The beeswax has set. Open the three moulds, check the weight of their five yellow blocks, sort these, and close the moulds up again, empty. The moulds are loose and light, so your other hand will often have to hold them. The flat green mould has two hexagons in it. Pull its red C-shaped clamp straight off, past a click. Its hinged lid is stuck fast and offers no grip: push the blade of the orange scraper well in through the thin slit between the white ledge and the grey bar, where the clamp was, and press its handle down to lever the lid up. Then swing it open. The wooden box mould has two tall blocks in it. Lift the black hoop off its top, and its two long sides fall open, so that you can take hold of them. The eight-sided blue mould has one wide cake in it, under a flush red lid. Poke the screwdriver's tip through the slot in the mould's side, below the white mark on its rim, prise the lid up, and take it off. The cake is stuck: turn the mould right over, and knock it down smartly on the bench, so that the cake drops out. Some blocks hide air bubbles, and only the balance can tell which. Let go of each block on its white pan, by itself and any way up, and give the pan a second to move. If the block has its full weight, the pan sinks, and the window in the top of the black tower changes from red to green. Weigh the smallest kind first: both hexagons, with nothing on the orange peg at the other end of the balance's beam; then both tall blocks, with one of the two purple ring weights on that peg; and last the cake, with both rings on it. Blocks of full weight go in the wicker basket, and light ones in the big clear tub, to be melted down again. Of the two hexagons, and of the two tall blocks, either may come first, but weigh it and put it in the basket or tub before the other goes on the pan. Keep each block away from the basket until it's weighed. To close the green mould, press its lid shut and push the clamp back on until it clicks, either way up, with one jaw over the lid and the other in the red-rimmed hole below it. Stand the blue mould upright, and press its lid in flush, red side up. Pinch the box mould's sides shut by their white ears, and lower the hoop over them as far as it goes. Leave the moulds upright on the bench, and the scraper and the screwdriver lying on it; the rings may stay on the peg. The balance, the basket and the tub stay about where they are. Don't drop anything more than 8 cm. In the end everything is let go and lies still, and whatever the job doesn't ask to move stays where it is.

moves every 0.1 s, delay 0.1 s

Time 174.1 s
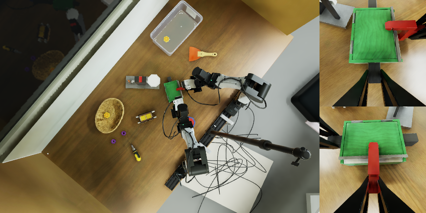C587 R544846292440578483474501596016 L529850268483579559596501527022

R492501498 L512509495498507499490
R492501498 L511507496499507499490
R492501498 L511506497499507499490
R493501498 L511507497499507499490
R493501498 L511507497499507499490
R493501498 L511507496499507499490
R494501498 L513508496498507499490
R495501498 L513508496498508499490
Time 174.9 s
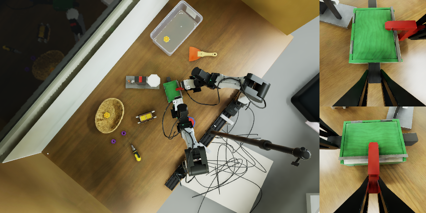C587 R544846292439578483474501596016 L528850268482579558596501528022

R496501498 L513507496499508499490
R496501498 L513507497499508499490
R496501498 L513508496498508499490
R496501498 L513508496498508499490
R496501498 L513507497499508499490
R496501498 L513507497499508499490
R496501498 L514508496498508499490
R496501498 L514508496498508499490
R496501498 L513507496498508499490
R495501498 L519515490495510497490
R493501497 L524520485493511495490
R493501497 L526524482491512494490
R491501497 L526523482491512494490
R490501496 L526523483492513494490
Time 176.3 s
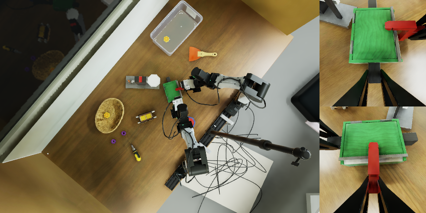C587 R543846292439578483474501597016 L528850268482579558596501529022

R491501497 L526523483492513494490
R492501497 L527522484492514494490
R493501497 L525518488494513495490
R493501497 L523515491495512496490
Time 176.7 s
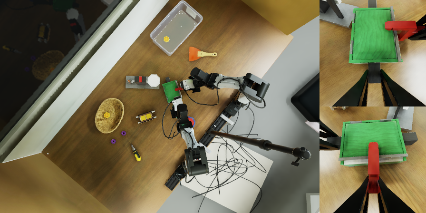C587 R542846292440578483474501596016 L528850268481579558595501530022

R493501497 L522513492496512497490
R494501497 L521513493496511497490
R494501497 L519511494497511498490
R494501497 L518509496498510498490
R494501497 L516507498499510499490
R494501497 L516506499499510499490
R494501497 L516507498499510499490
R494501497 L516507498499510499490
R494501497 L517507498499510499490
R495501497 L517508497498510498490
R495501497 L517508497498510498490
R495501497 L517507498499510498490
R495501497 L517507498499510498490
R495501497 L517507497499510498490
R495501497 L517507497499510498490
R495501497 L517508497498510498490
R495501497 L517508497498510498490
R495501497 L517507498499510498490
R495501497 L517507498499510498490
R495501497 L517507498499510498490
R503501500499499501490 L513509495498508499490
R511501503 L508511492497506500490
R519501506499497501490 L508511492497506500490
R526502507500496501490 L508510493497506500490
R531501508501496500490 L507509492497505500490
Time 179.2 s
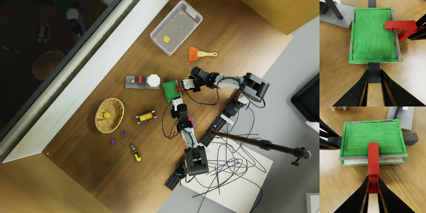C587 R543846293439577481472502596016 L528850269482579559596501528022

R534501510502496500490 L504509491497503500490
R534501511503497500490 L500509491497500500490
R532502512504497500490 L495509489496498501490
R529503512506498500490 L492510488496497502490
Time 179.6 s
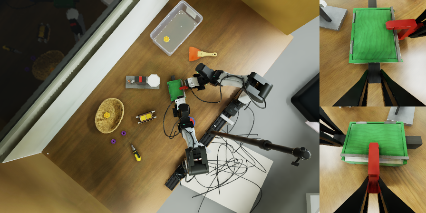C587 R550846294439576476469505595016 L533850270489578561598498521022

R519504509506498500490 L488510487495496503490
R513505507507498499490 L485510485495495505490
R509505506507499498490 L484510485495495505490
R506505506507499499490 L483510485495495505490
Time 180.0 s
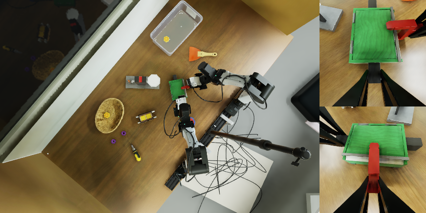C587 R552845295439575475468505595016 L535850271491578562598496519022

R504505505507499498490 L484510485495495505490
R501505504506499498490 L484510485495495505490
R501505504506499498490 L484510485495496505490
R502505506506499498490 L485510486495496505490
R504505506505499498490 L486509487495496505490
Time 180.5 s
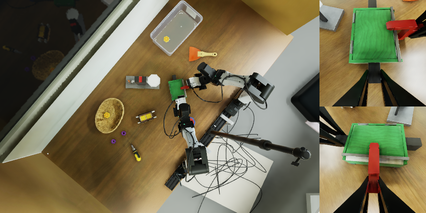C587 R551845294438575476468504595016 L534850271491578562598496520022

R504505506505499499490 L487508488496496505490
R504505505505499499490 L487508488496496505490
R505505505505499498490 L488508488496496505490
R505505505505499498490 L488508488496496504490
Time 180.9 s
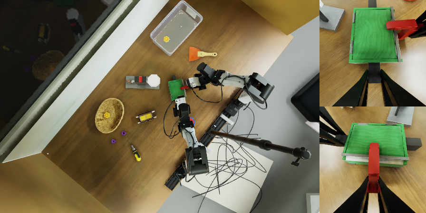C587 R551845294438575477468504595016 L534850271490578562598496520022

R505505505504499498490 L488508488496496504490
R505505505504499498490 L488508488496496504490
R504504504503500498490 L488508488496496504490
R504504504503500499490 L488508488496496504490
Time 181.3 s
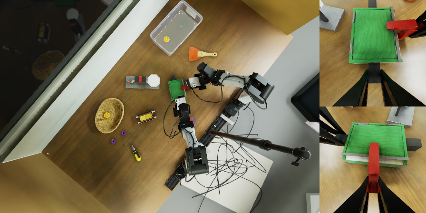C587 R551845294438575477467502594016 L534850271490578562598496520022

R504504503 L488508488496496505490
R504504503 L488508488496496505490
R505504503 L488508488496497505490
R505504503 L488508488496497505490
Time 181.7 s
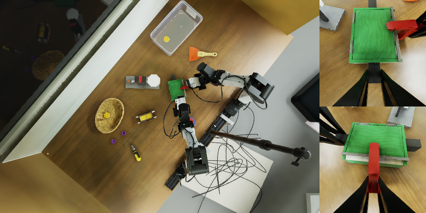C587 R551845294438575477466501594016 L534850271490578562598496521022

R505504502 L488508488496497505490
R505504503 L488509488496497505490
R505504502 L488508488496497505490
R505504502 L488508488496497505490
R509504503501503497490 L492509488495499505490
R513503503501504496490 L496510488495501504490
R517503504501505495490 L496510488495500504490
R521502504502506495490 L495510488495500504490
R524502504502507495490 L494510488495500505490
R524503505502507495490 L492510487495499505490
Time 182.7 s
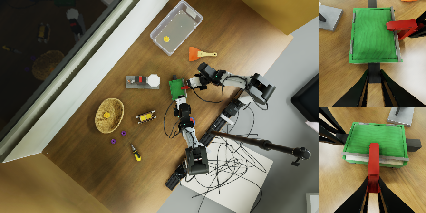C587 R553845295439576478467501594016 L535850271492578562598494519022

R520504505501507495490 L488511487494498506490
R519504505501507495490 L485511486494497507490
R520504505501507495490 L484511486494496508490
R519504506501507495490 L483511486494496508490
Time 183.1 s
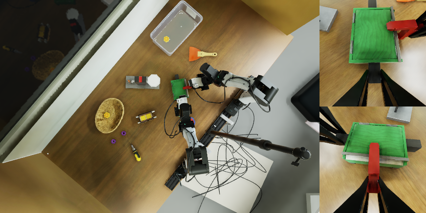C587 R555844294440577480470501595016 L537850271496578563598492516022

R513505505501506495490 L481511485494495508490
R508506504501505496490 L479511485494495509490
R505506504501505496490 L479511485494495509490
R505506504501506496490 L479511485494495509490
R505506504501506496490 L479511485494495509490
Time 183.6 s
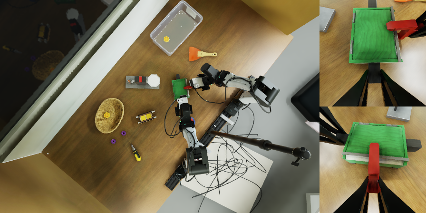C587 R556844294440578481470501596016 L538850272497578563598492515022

R506506504501505496490 L479511485494494509490
R506506505501505496490 L479511485494494508490
R506506505501505496490 L479511485494494508490
R506506505501505496490 L479511485494494508490
R506506505501505496490 L479511485494495508490
R506506505501505496490 L479511485494495508490
R506505505501505496490 L479511485494494508490
R506505505501505496490 L479511485494494508490
R506505505501505496490 L479511485494495508490
R506505505501505496490 L479511485494495508490
R506505505501505496490 L479511485494494508490
R500500500500500500490 L500500500500500500490
hold
L499502498
L499502497
R497500499500502499490 L493512486494499503490
R495500498500504498490 L489520477490498505490
R493500498500505497490 L485526470487498506490
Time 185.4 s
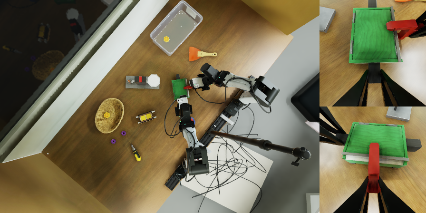C587 R556844294440578481471501596016 L538850271496578563598492515022

R493500499500506497490 L484527469487498507490
R489499499501507497490 L487526471487498506490
R486499498501509496490 L490526472488498504490
R488498500500508497490 L489522476490497504490
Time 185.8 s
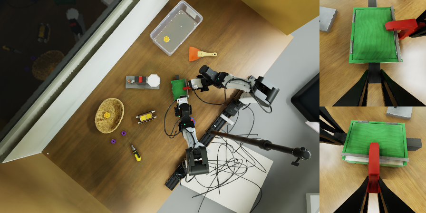C587 R555844293442580483473501596016 L537850271495579562599495515022

R490498501498507499490 L489519480492496504490
R493498501497507500490 L490516483493496504490
R493497501497506500490 L489514484494496504490
R494497501497506500490 L489512487495495504490
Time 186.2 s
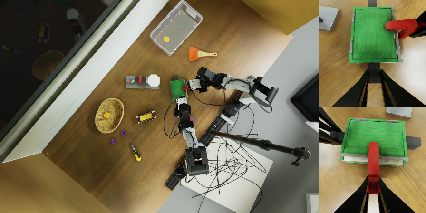C587 R553845293444581486475499597016 L535850270493579561599496516022

R494497501497506500490 L488510488496495504490
R495497501497506500490 L487509490497494504490
R496497501497505500490 L487507492498494504490
R496497500497505500490 L488507492498494504490
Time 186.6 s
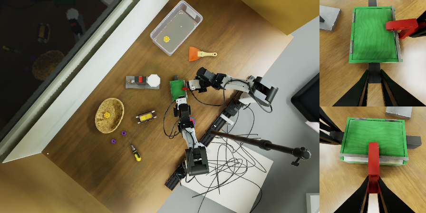C587 R553845293444582487476498597015 L535850270493579561599497516022

R497497501497504501490 L489507492498495504490
R498497501497504501490 L489507492497495504490
R498498501498503501490 L490507492497495504490
R498498501498502501490 L490507492497495504490
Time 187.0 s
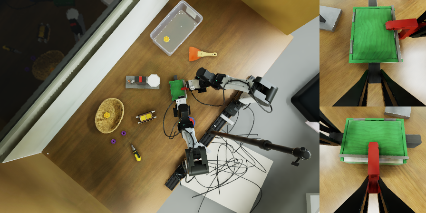C587 R552845293444582487478500597016 L534850270492579561599497516022

R498498501 L490507492497495504490
R499498501 L490507492497495504490
R499498501 L490507492497495504490
R499498502 L490507492497495504490
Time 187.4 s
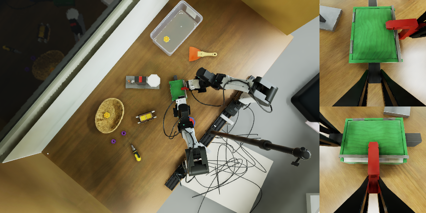C587 R552845292444582487479501598015 L534850270492579561599497517022

R499498502 L490507492497495504490
R499498501 L490507492497495504490
R499498501 L490507492497495504490
R499498501 L490507492497495504490
R510498503 L487509490496494505490
R520498504500500502490 L484510488495492505490
R530499504 L484510487495492505490
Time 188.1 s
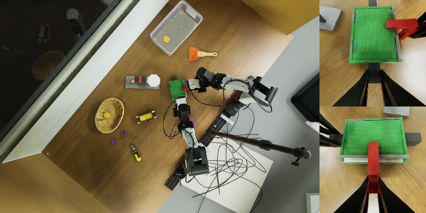C587 R552845293444582487480502598015 L534850270492578562599496517022

R538500503503498502490 L483512486494492506490
R532502502503498501490 L479513484494490507490
R531505501503497501490 L473515481493488508490
R532508501503497499490 L468516479492486509490
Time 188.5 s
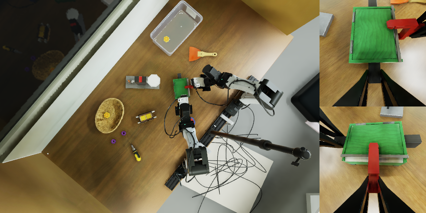C587 R558842294439578486481504598016 L539848272499576564599492511022

R534509500504497498490 L466517478491486510490
R530510501505497498490 L462517478491484511490
R521512500505497497490 L458518477491483512490
R514513499506497496490 L456518476491482513490
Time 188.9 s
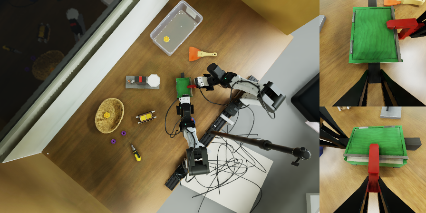C587 R562840294436575484482505598016 L542848273504576565599489507022

R511514499506497495490 L455519476490481513490
R508514498506497495490 L455519476490481513490
R506514498505497495490 L455519476490482513490
R505514498505497495490 L457519476490482513490
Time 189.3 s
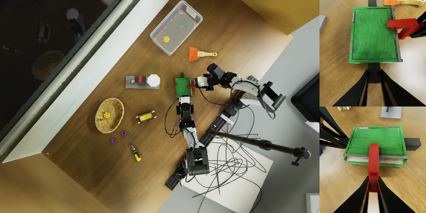C587 R561840294436575484481504598016 L541848273503576565599489507022

R506513498505498495490 L458518477491483513490
R507512499505498495490 L459517478491483513490
R509512499505498495490 L460517478491483512490
R509512499504498495490 L461517478492484512490
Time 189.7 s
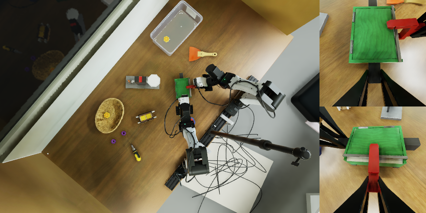C587 R560841294436575485481504598016 L540848273502576565599490508022

R510511500504498495490 L461516479492484512490
R510511500504498495490 L461517478492484512490
R510511500504498495490 L461516479492484512490
R510511500504498495490 L461516479492484512490
R510511500504498495490 L461516479492484512490
R510511500504498495490 L461516479492484512490
R510511500504498495490 L461516479492484512490
R510511500504498495490 L461516479492484512490
R510511500504498495490 L461516479492484512490
R510511500504498495490 L461516479492484512490
R500500500500500500490 L500500500500500500490
hold
L498502498
L498502497
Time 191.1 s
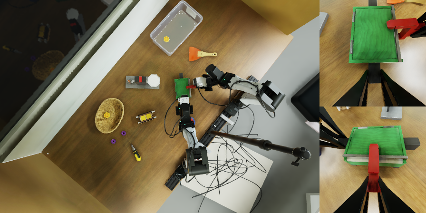C587 R560841294436575485482504598016 L540848272502577564599490509022

R502505500501500501490 L500503498498499503490
R502509500502501502490 L501504499497499506490
R504512499 L502505500496499507490
R508514495 L504507497495500506490
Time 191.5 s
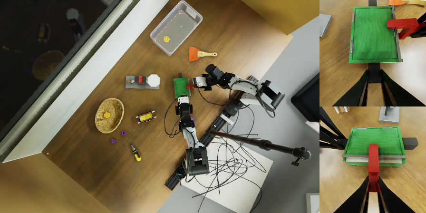C587 R559841295434574486482502598016 L539848273499576564599492511022

R509515494499501499490 L504508497495500506490
R508515495500502500490 L503506498496500507490
R509517494499502500490 L504507499496500508490
R510517493499501500490 L504507498495500508490
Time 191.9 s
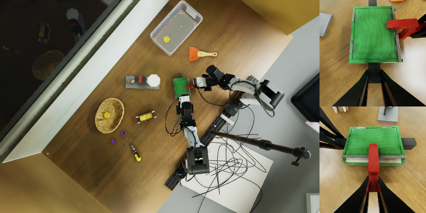C587 R559843295432572488483500599016 L539849273496578562599496512022

R510514494 L504506498496501506490
R509511494 L503504499498501504490
R508509494 L503503499498501504490
R508509494 L502503498498501504490
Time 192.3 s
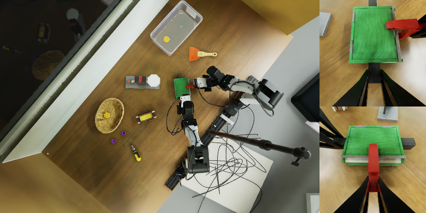C587 R559845295431571489484500599016 L540849273493580560599499512022

R508509494 L502503499498501503490
R508509494 L503503499499501503490
R508508494 L502503499499501503490
R506506495 L501501499499500503490
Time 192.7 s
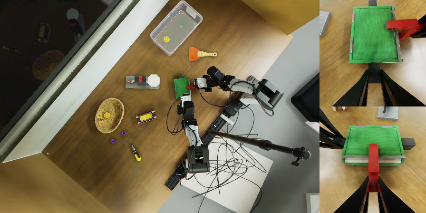C587 R560846294431571489485500599016 L540850273493580559599500511022

R504505496
R503504496
R503503497
R503503497
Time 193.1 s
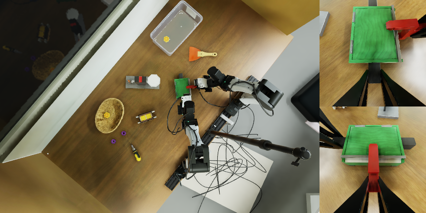C587 R560846294431571489485500599016 L541850273493580559599501511022

R502503497
R502503497
R502503497
R502503497
R502503497
R502502497
R502502497
R502502497
R502502497
R502502497
R502502498
R502502498
R502502498
R501502498
R501502498
R501502498
R501502498
R501502498
R501501498
R501501498
R501501499
R501501499
R501501499
R496499499500500500490 L503510490495502499490
R491497499501501501490 L507521479490503497490
R491497500 L508523477489504497490
R486495500501501502490 L515525475488507495490
R482492501501500504490 L522530471486510493490
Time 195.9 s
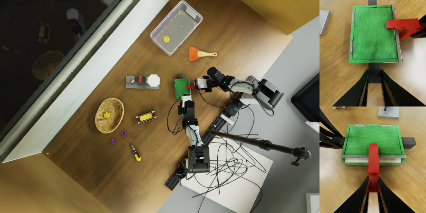C587 R560846294431572490485500599016 L541850272491581558599502512022

R479489501502499505490 L528530471486512491490
R477487502502499506490 L533528473488515489490
R479486503502499506490 L533527474488515489490
R481486504502499505490 L533527473488515489490
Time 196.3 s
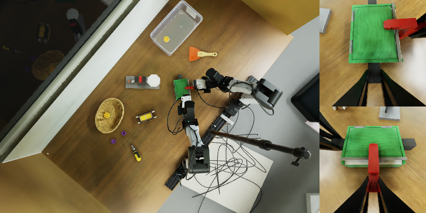C587 R558846293430571490485500599016 L540850271491582557599503513022

R483486505502499505490 L533527474488514489490
R483486505502499505490 L533527474488514489490
R486489505502499504490 L525522479491511491490
R489492505502500502490 L520519483493509493490
R491494505501500501490 L516516486494507494490
R491494505 L515517486494507495490
R493495505 L512516488495506496490
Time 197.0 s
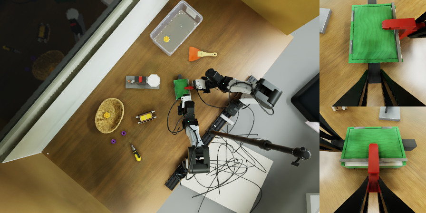C587 R558846293430571490485500599015 L540850271491582556599503513022

R494496505501501500490 L510515490496505496490
R495497505 L508514491496504497490
R496498505 L507512492497504497490
R497499505501501499490 L505511494498503498490
R498500505 L503509495498502498490
R498500505501502498490 L501508497499501499490
R498500505 L501508497
R498500505 L501508496
R498500505 L501508496
R498500505 L501508496
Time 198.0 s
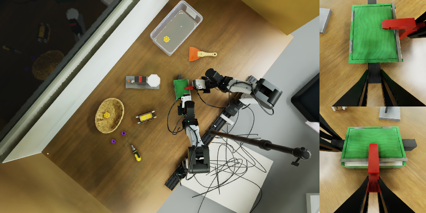C587 R558846293431571490485500599015 L540850271491582557599503513022

R498500505 L501508496
R498500504 L501508497
R498500504 L501508496
R498500504 L501508496
